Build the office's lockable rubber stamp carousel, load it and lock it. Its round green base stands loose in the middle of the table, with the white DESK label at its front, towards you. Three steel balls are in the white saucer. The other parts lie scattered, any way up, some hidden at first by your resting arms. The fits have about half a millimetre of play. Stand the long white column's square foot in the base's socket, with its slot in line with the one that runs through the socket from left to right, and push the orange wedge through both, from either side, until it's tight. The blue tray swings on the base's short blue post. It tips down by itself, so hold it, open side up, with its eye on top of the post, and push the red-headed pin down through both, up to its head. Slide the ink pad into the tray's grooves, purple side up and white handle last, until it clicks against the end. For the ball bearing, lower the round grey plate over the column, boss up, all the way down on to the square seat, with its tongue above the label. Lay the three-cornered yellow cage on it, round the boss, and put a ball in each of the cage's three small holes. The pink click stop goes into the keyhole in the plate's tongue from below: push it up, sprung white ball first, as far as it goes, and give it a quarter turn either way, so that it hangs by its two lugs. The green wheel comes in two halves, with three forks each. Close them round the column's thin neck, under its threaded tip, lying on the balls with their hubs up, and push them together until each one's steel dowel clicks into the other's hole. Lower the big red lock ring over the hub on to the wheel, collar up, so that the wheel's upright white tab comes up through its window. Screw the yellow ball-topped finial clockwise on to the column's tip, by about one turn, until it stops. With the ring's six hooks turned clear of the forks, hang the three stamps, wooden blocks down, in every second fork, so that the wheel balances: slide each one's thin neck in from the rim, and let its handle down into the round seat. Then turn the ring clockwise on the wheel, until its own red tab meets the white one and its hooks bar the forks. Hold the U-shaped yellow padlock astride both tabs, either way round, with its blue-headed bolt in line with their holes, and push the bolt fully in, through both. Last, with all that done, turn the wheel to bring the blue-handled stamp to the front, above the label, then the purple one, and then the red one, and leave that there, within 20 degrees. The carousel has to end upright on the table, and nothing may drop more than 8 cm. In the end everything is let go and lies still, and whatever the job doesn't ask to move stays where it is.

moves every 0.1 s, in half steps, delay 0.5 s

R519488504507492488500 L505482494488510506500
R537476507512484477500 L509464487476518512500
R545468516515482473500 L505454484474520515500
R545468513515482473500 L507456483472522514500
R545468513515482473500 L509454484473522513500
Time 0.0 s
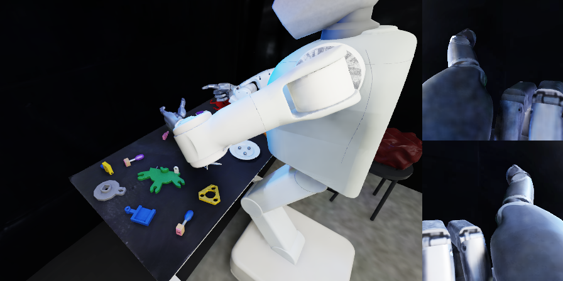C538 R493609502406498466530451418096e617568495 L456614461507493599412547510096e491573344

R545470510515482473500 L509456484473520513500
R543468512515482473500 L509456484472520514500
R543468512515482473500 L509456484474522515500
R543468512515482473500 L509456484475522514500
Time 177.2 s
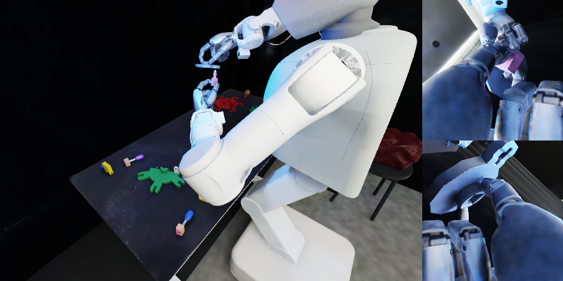C538 R494560459449562441567486427033e615513494 L502577444561458567434520572009e499577321

hold
L498498499
L497496500
L496494502499498502494
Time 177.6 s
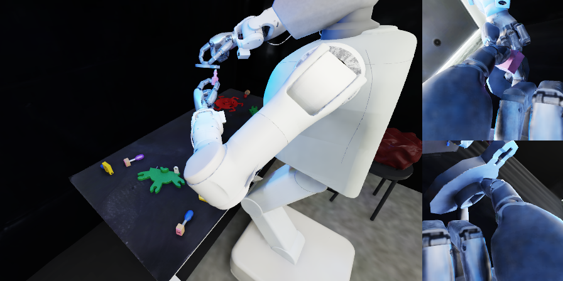C538 R494560459449562441567486427033e615513494 L503577444561457566435520573009e501580320

L496492502e514514495
L497496500e518520496
L502498501
L502494501
L502492501
L499492502
L497494500e514514498
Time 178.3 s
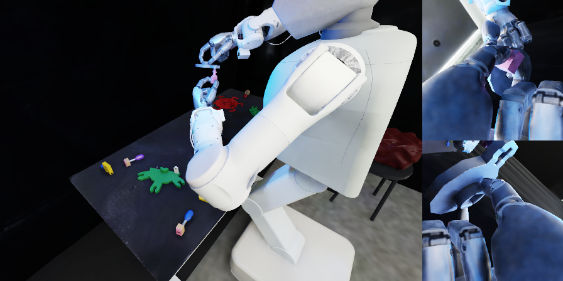C538 R494560459449562441567486427033e615513494 L502576445561458567434520572009e502581320

L499494502e517518497
L502494501
L502492501
L500492500
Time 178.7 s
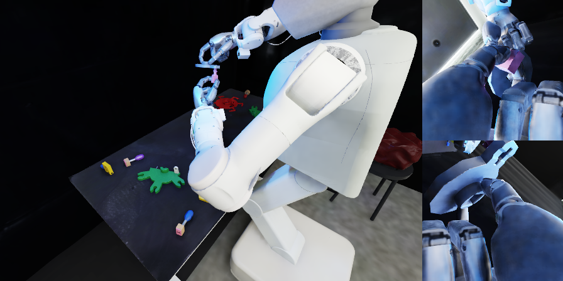C538 R494560459449562441567486427033e615513494 L502575445561458567434520573009e503582320

L500494500
L500494500e510512500
L500492503e512514501
L500492503
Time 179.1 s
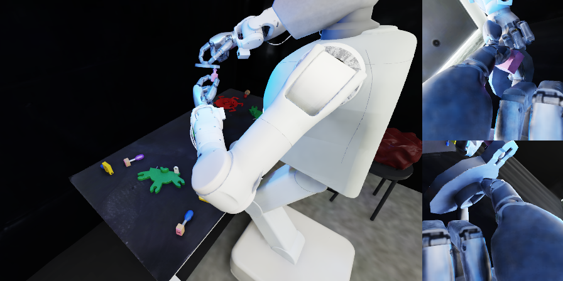C538 R494560459449562441567486427033e615513494 L502574445561458567434520572009e505584320

L500492500
L500494500
L500492500
L500500500
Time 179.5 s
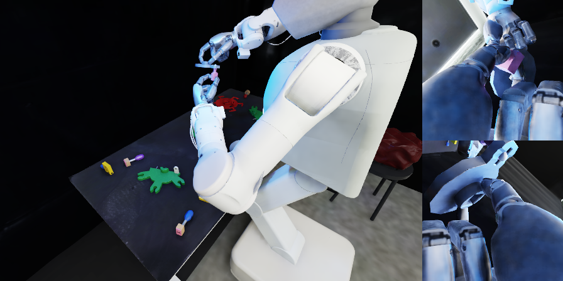C538 R494560459449562441567486427033e615513494 L502572445561458567434520572009e506585320

L500500500
hold
hold
hold
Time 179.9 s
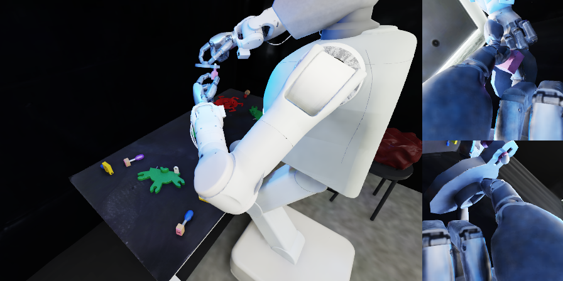C538 R494560459449562441567486427033e615513494 L502572446561458568434520572009e506586320

hold
R503498500503500502490
hold
R500498500504500501490
hold
R500498500503502502490
hold
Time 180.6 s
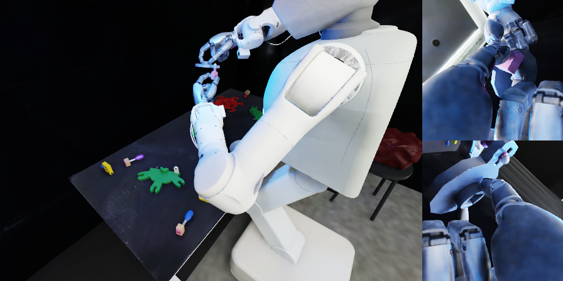C538 R494560459449562441567487427033e615513494 L502572446561458567434520572009e506586320

hold
hold
hold
R502500501499500502490
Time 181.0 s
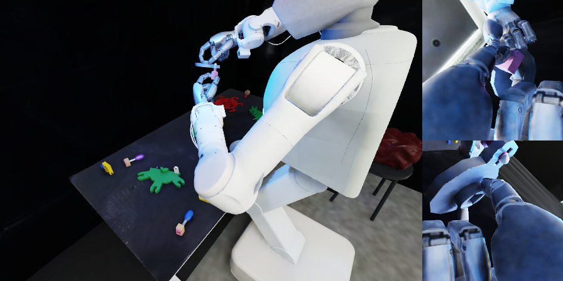C538 R495559459448563443567490427033e615512494 L502572446561458567434520572009e506586320

R502500501498500503490
R500500500498502506490
R500500500498502506490
R502500501496500505490
R502500501496500505490
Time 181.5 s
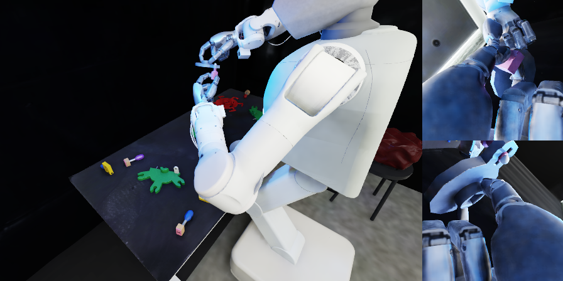C538 R495559459447563443567490427033e615512494 L502572446561458567434520572009e506586320

hold
hold
hold
hold
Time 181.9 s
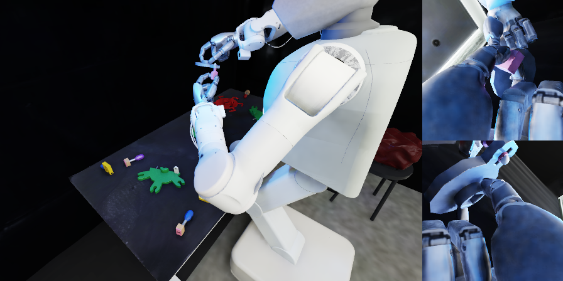C538 R495559459444560443567492426033e616513495 L502572446561458567434520572009e506586320

L498500499499498504494
L496502499498498509494
L497498500
L499496502
L499494502
L499496502
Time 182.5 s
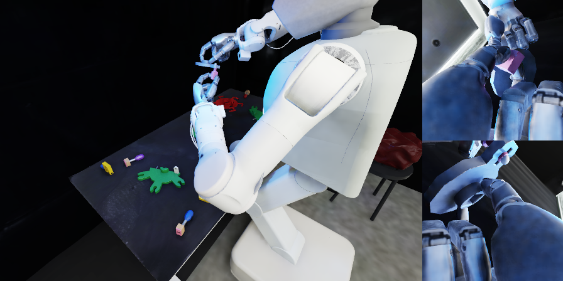C538 R495559459444559442567492426033e616514495 L502572446561458567434520572009e506586320

L499496502e510510500
L499494502e510512500
L500494503
hold
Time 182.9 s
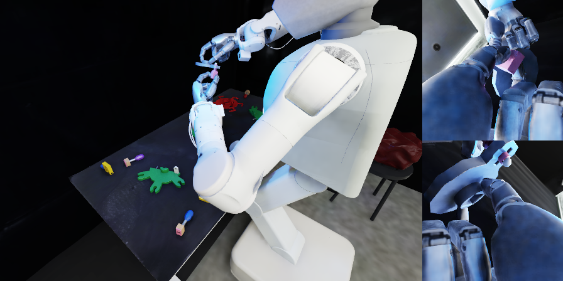C538 R495559459444559442567492426033e616514495 L502571446562460568433518572009e506585320

L500496500
L500496500
L499496502
hold
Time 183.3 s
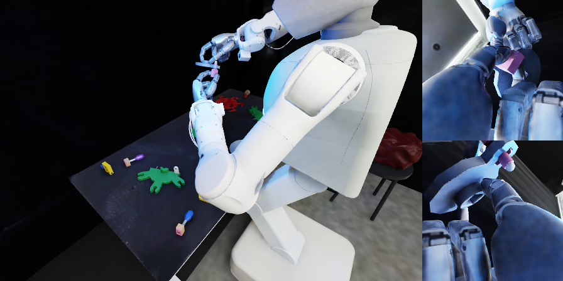C538 R495559459443559442567492426033e617514495 L502569446562460568433518572009e507587320

hold
hold
hold
R495500494502486504490 L500500500498514496494
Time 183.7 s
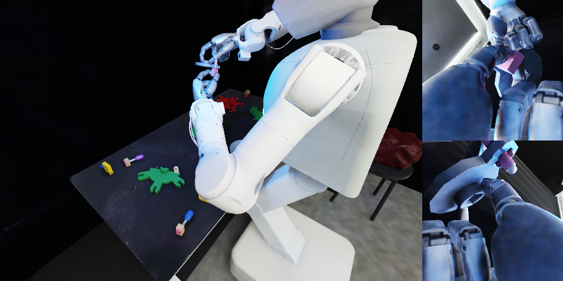C538 R495559459443559442567492426033e617514495 L502569446562461568433518572009e506586320

R490498490504472508490 L501500498496528492494
R489498487506466509490 L501500498494532491494
R491498488507468508490 L500500500496532492494
R495500494503482502490 L500500500498520496494
R496500492502484504490 L500500500498516496494
R495498489502478507490 L500500500496522492494
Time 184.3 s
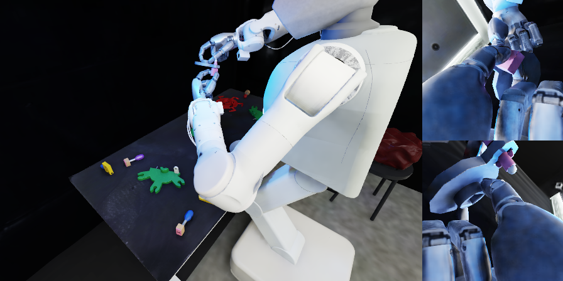C538 R494559458446558439572494431033e616515495 L502568447566460564439520576009e505586321

R494500491504480505490 L500500500496520495494
R496500492503480502490 L500500500498518496494
R497500490502480504490 L500500500496520495494
R496500492504484505490 L500500500496518495494
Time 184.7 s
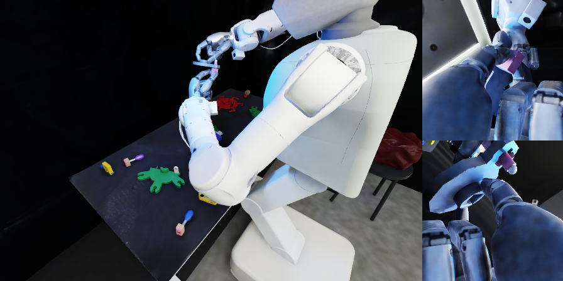C538 R493558456456558431584501446032e612516495 L502568446575458551455525586009e503585324

R498500493503486502490 L501500498498514496494
R499500492503486502490 L501498498498514496494
R498500493502486504490 L500500500498514496494
R498500493502484504490 L500500500498514496494
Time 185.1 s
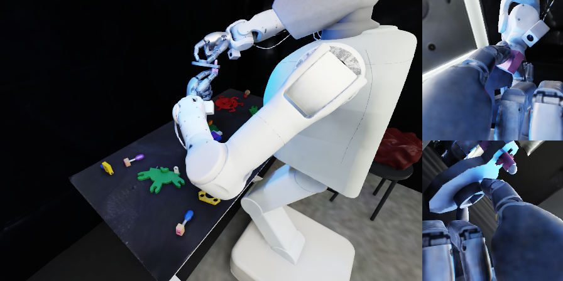C538 R492557455464557426591505460032e609518495 L502568446580456541470529591009e501584328

R499500492502484504490 L500500500498514496494
R498500493503488502490 L500500500498512496494
R499500494503488502490 L500500500498512496494
R500500493502486504490e488522503 L501500498498514496494
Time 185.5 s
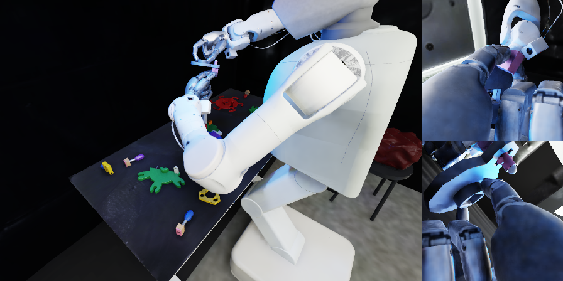C538 R492557453471558424595509470032e605518494 L502568446583454532481532593009e499584331

R499500492502486504490e488526503 L500500500498516496494e487486518
R498502493500486503490 L500500500498514496494e486484519
R499500494502488501490 L500498500500512497494
R501502496503494500490 L501500498500506497494
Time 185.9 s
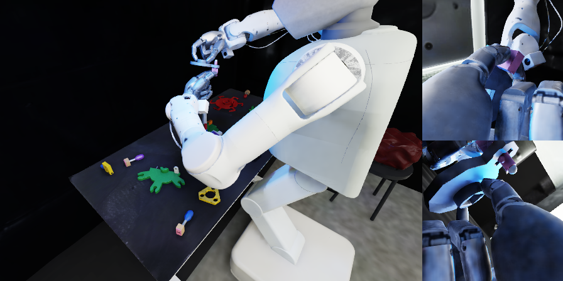C538 R491556452477558422597512480032e602519493 L502568446584452525491533594009e498583335

Re500510503
Re502512504
hold
hold
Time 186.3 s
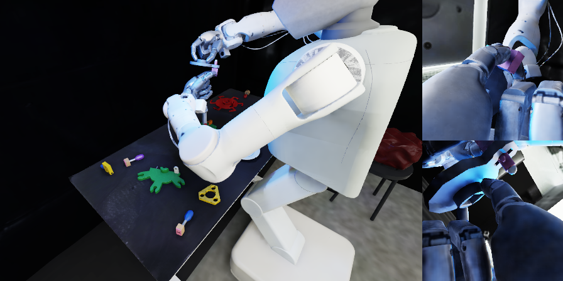C538 R491556451484558420598514490032e599523494 L502568446585450517502535594009e496581338

hold
L500500500500500500514
L500500500500500500505
hold
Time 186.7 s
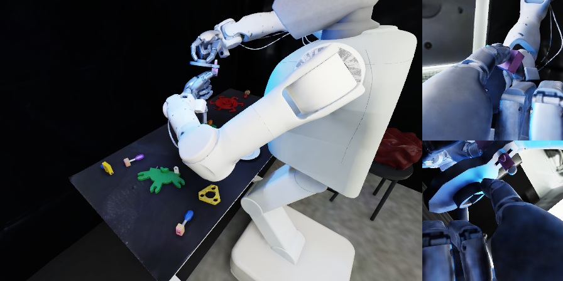C538 R491556450485559421599515492032e598524494 L502568446585450516503535594009e496581339

hold
hold
hold
hold
L500500500500500500511
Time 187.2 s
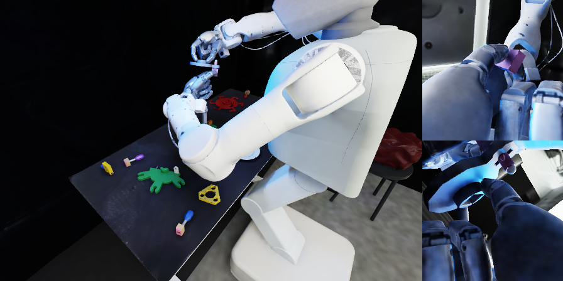C538 R491556450485559421599514492032e598524494 L502568446585449516503535594012e496581339

L500500500500500500511
L500500500500500500505
hold
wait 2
L493502500500500500505
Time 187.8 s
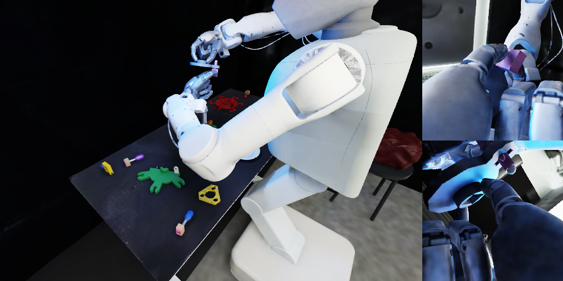C538 R491557451485559421599514492032e598524494 L502568446585449516503535594016e496581339

L487502501500500500505
L486500502
L487500501
L489500502
L489500502
L490500500e490486503
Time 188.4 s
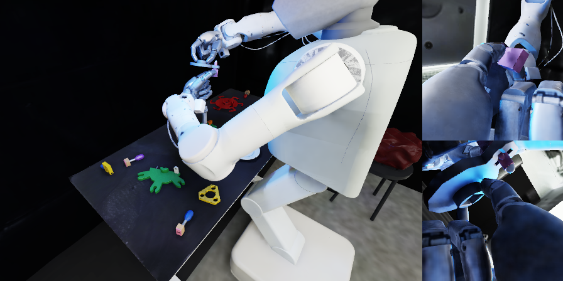C538 R491557451485559421599514492032e598524494 L501568446585449516503535594021e496581339

L493500500e490486503
L493498500
L493500500
L492502501
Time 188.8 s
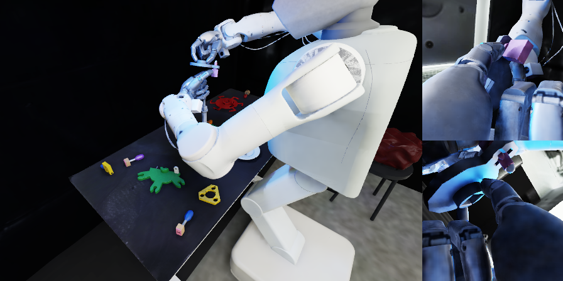C538 R491557451485559421599514492032e598524494 L498568446585449516503534594022e495580341

L492502501
L494500501
L494500501
L493500500
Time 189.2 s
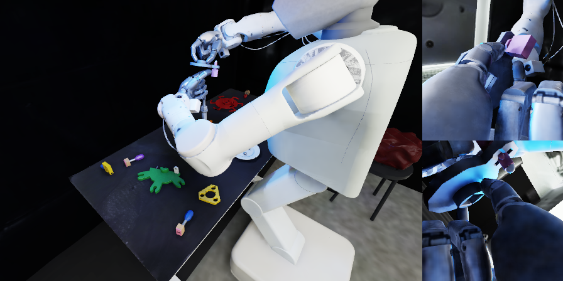C538 R491557451485559421599514492032e598524494 L497568446585449516503534594022e494579341

L493500500e490486503
L494500501e490484503
L492500501
L496500499
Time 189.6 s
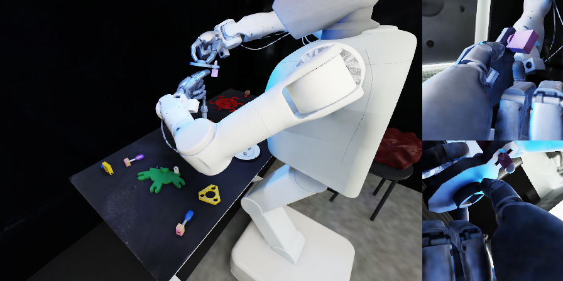C538 R491557451485559421599514492032e598524494 L495568446585449516503534594022e494578342

hold
hold
hold
hold
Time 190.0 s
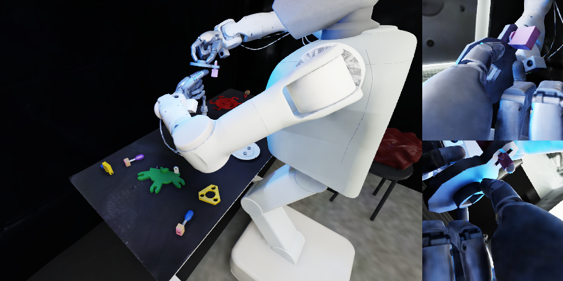C538 R491557451485559421599514492032e598524494 L494568447585450516503535594022e493576342

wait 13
R500470510504510498490
R500442520506518495490
R500416530508524493490
R502406534509528492490
R501400536510528490490
R501400536510528490490
R501398536512528491490
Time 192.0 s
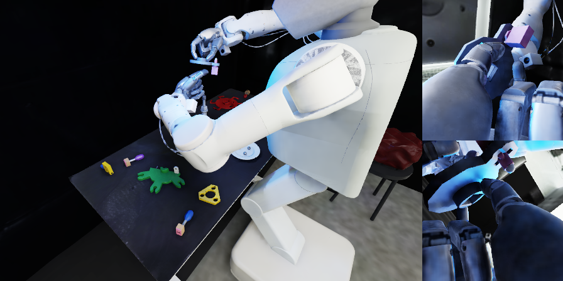C538 R491552452482561423598513488032e601521494 L493568446585449515503535594022e493576342

R501400536512528491490
R501402533510530490490
R501402533510530490490
R501444518506516495490
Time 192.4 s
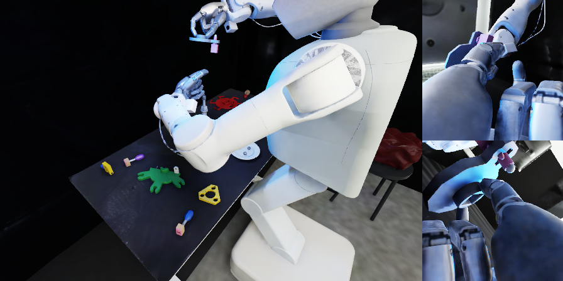C538 R491532458472567431595507469032e608511492 L493568446585449515503535594022e493576342

R500486503
hold
hold
hold
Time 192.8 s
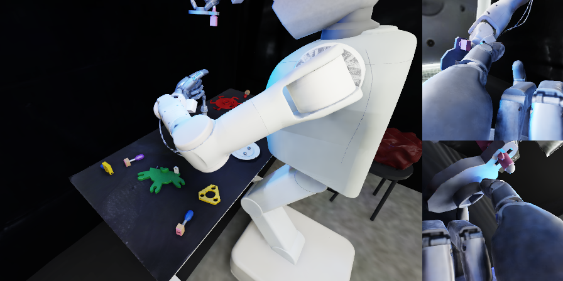C538 R491511466463574444586504449032e611501487 L493568446585449515503535594022e493576342

hold
R494522508e496506505
R479578525502506497490e490526517
R467648538504512495490e483552530
R466704540505514494490e482574539
R480736527505512494490e482590541
R500742503502508497490e490598537
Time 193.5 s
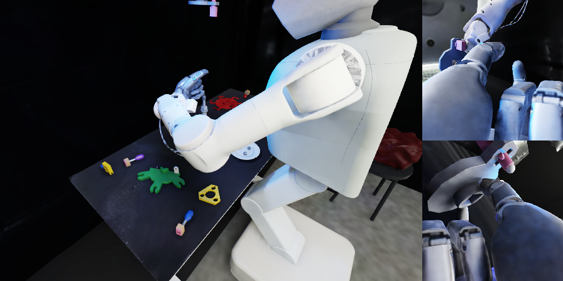C538 R491507467462576447584504445031e610500486 L493568446585449515503535594022e493576342

R520726480e498596530
R533688465502500501490e502586521
R534638460500498503490e505568514
R523580472e504542508
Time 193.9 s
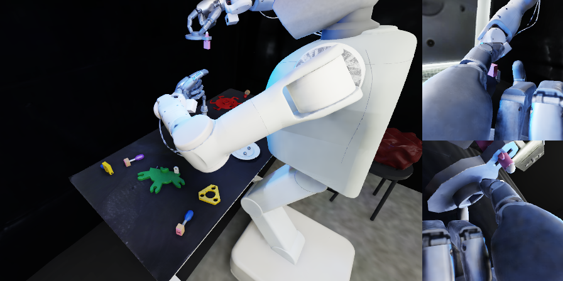C538 R484542474461579453579503439031e607511491 L493568446585449515503535594022e493576342

R510528490e503516502
R503504500
hold
hold
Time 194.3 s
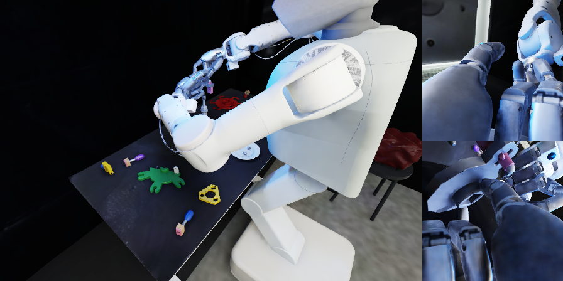C538 R488586470460580455578504437031e606529497 L493568446585449515503535594022e493576342

hold
hold
L499512514492500511500e494490508
L494544542470498535500e481468526
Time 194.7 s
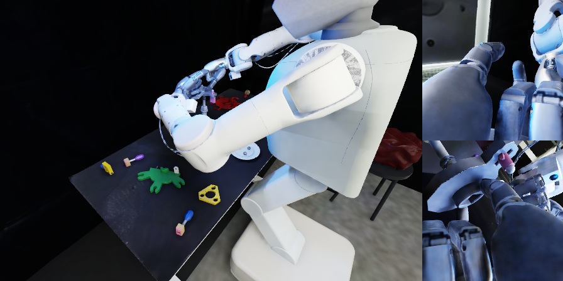C538 R491593467460579454578504438031e607534498 L493568446585449515503535594022e492575343

L473572564448494561500e470442540
L439580559440490572500e469424546
L414564539446484567500e474426538
L430534518464486546500e486448522
L471510506487494518500e496478509
L496502502
hold
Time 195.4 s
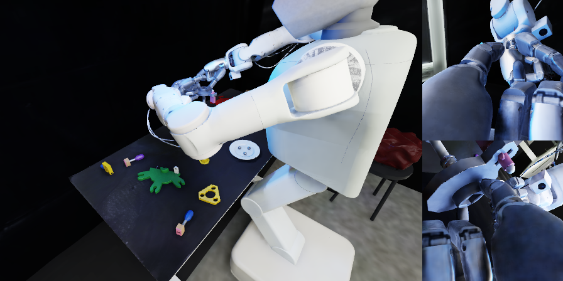C538 R491593467459579454578504438031e607534498 L489580456595485528485558580022e489568348

hold
hold
R500502500
R498506499
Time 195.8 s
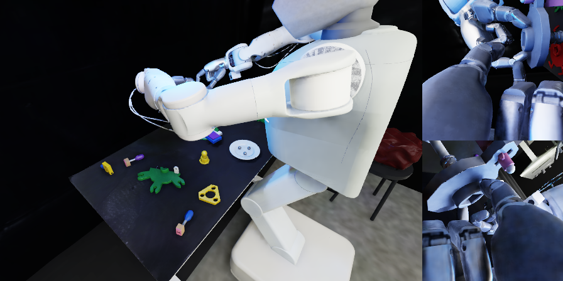C538 R491593467459579454578504438031e607534498 L478586459592517535463567565022e486559352

R498508499
R500508497
R500506497
R500504500500498500490
R500504500
R501508498
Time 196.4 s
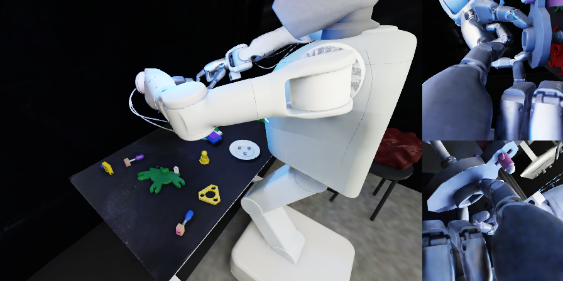C538 R491593467459579454578504437031e606534498 L478586459592517535463567565022e486559352

R500508497
R498508499
R500508500
R500504500
